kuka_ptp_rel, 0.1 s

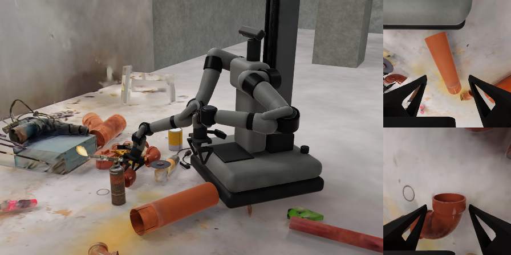R joints -17 -28 58 -71 -7 50 5, 517 -272 43, 44 -3 -90, -74 -58 -34, 89. L joints -4 73 -7 -142 -23 -50 -92, 305 173 273, 0 -2 -100, 1 100 -2, 89. Camera 891 1625 974, -33 -88 -34, -94 35 0

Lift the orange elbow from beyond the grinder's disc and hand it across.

R: PTP_REL {A1 -0.46, A2 0.93, A3 -0.15, A4 1.97, A5 0.73, A6 -1.04, A7 0.26}
R: GRIP(89.7)
L: GRIP(89.1)
